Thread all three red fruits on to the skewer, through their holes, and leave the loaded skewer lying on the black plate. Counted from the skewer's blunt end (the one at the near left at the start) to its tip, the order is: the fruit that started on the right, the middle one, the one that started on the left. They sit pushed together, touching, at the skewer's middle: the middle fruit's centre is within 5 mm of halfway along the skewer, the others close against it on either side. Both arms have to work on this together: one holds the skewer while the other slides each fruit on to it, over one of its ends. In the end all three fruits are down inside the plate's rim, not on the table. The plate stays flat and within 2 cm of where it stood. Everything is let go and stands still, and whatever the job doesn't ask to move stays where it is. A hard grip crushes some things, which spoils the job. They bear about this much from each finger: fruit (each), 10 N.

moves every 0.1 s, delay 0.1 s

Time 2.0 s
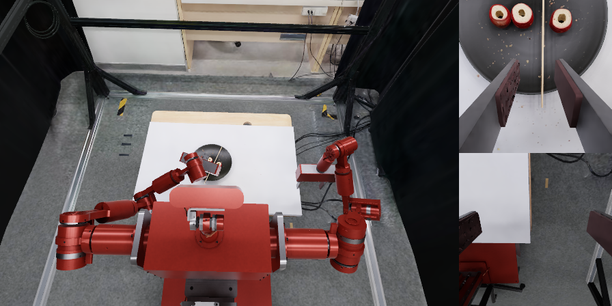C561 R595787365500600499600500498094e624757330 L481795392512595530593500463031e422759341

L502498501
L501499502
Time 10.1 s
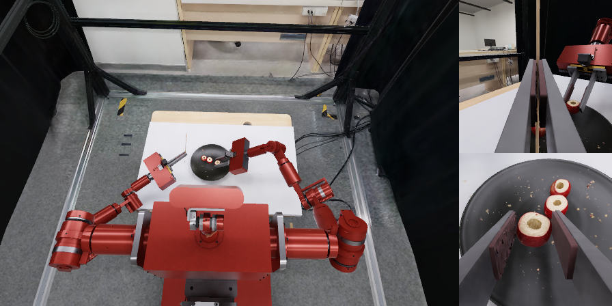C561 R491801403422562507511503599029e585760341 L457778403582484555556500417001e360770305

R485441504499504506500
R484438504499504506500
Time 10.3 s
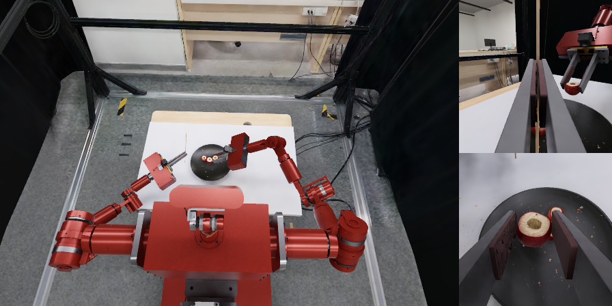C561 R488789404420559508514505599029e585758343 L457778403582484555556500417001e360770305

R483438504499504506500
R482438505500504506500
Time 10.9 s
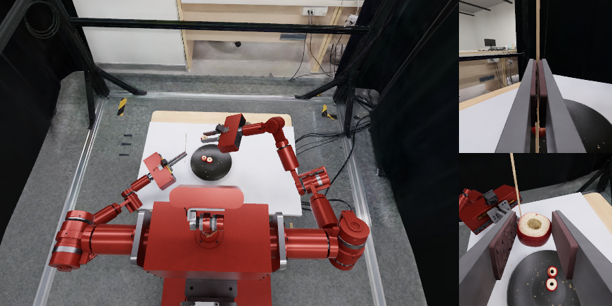C561 R477748407414548515523510597029e578748351 L457778403582484555556500417001e360770305

R482441503499504505500
R476461503499503504500
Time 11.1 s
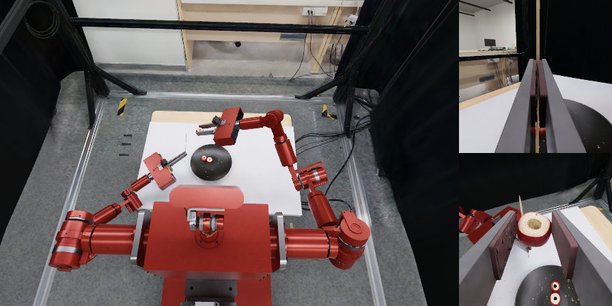C561 R473735408412545518525512596029e574743354 L457778403582484555556500417001e360770305

R471479503
R478497499
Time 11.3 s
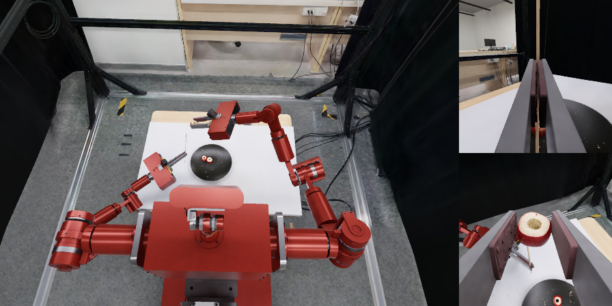C561 R468728409411542519527513595029e570738356 L457778403582484555556500417001e360770305

R486505496e487505493
R492508496e491508492
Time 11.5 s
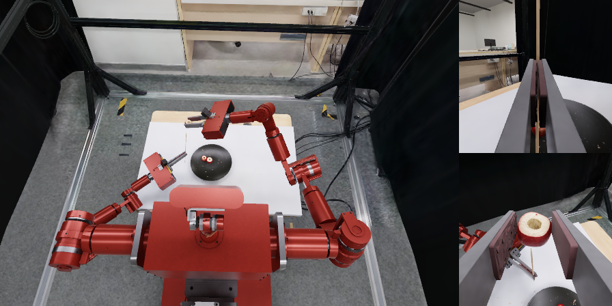C561 R464727409411542519527513595029e567737356 L457778403582484555556500417001e360770305

R495508496
R498504498
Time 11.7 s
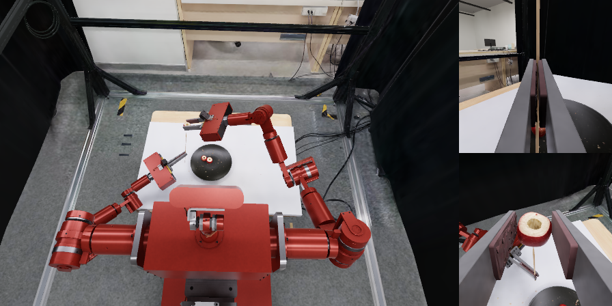C561 R462729408412543519527513595029e565739354 L457778403582484555556500417001e360770305

hold
hold
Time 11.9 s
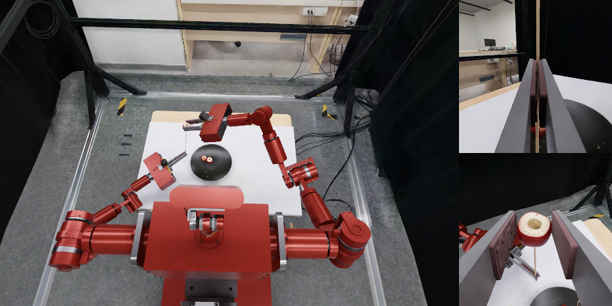C561 R462730408411542519527513595029e565739354 L457778403582484555556500417001e360770305

hold
R499504500
R498507501
R498510500
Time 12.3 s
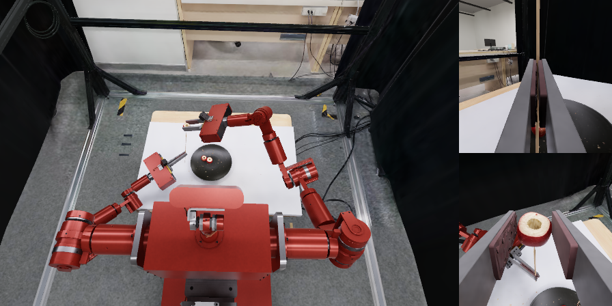C561 R462731408411542519527513595029e565740353 L457778403582484555556500417001e360770305

R499512499
R498514499
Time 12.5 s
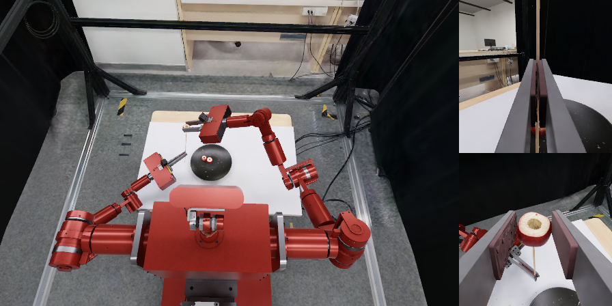C561 R461733408411542519527513595029e565741353 L457778403582484555556500417001e360770305

R498515499
R497525497
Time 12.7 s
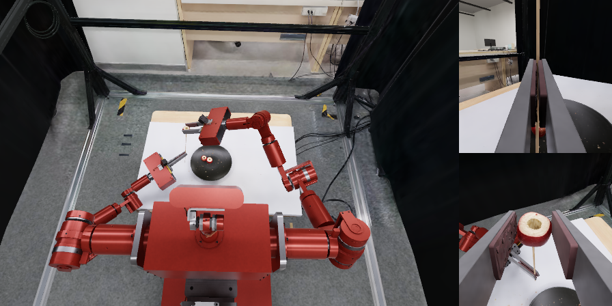C561 R461736408411542519527513595029e565743351 L457778403582484555556500417001e360770305

R495536496
R494544495
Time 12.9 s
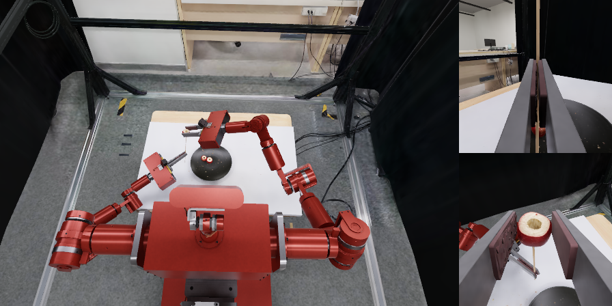C561 R460742407411542519527513595029e564746349 L457778403582484555556500417001e360770305

R494549495
R493547495
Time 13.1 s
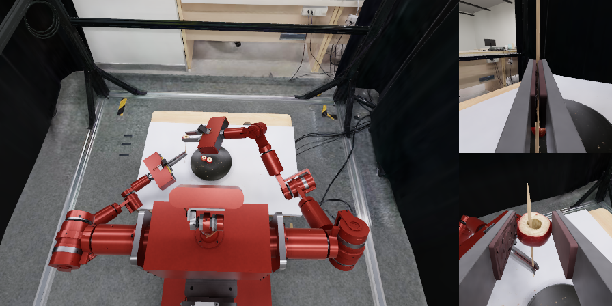C561 R459752406411542519527513595029e564751345 L457778403582484555556500417001e360770305

R493544495
R496531496
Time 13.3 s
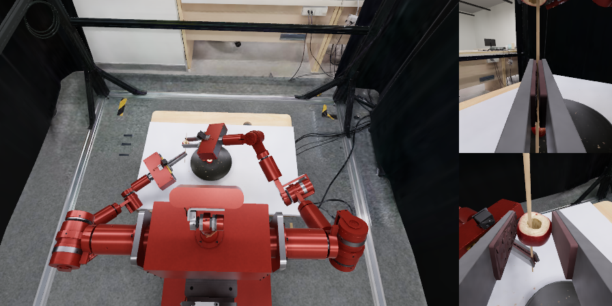C561 R457762406411542519527513595029e564754341 L457778403582484555556500417001e360770305

R498520497e506506496
R499509499e506503500
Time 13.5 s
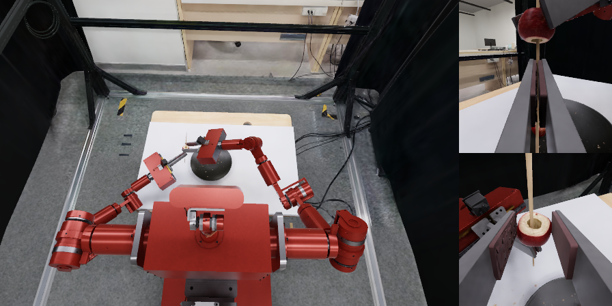C561 R456769404411542519527514595029e564757339 L457778403582484555556499417001e360770305

R500503500
hold
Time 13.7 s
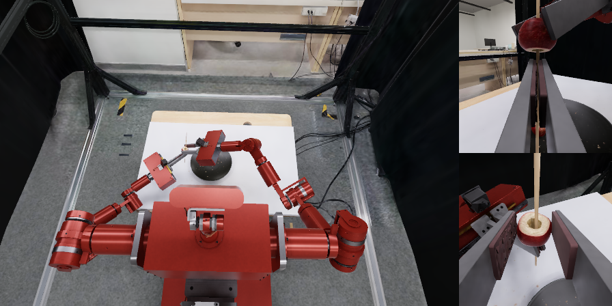C561 R456770404411542519527513595029e565757339 L457778403582484555556499417001e360770305

hold
hold
R500500500500500500511
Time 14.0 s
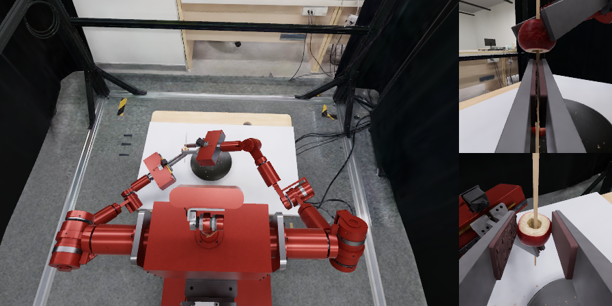C561 R456770404411542519527513595029e565757339 L457778403582484555556499417001e360770305

R500500500500500500511
hold
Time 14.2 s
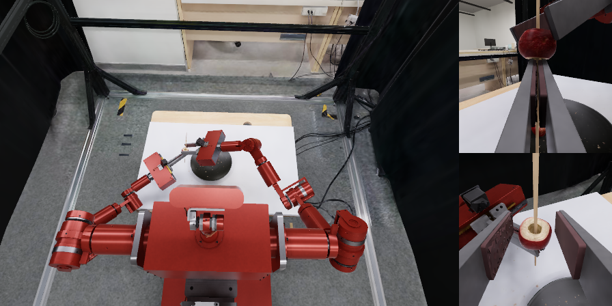C561 R456770404411542519527513595038e565757339 L457778403582484555556499417001e360770305

hold
hold
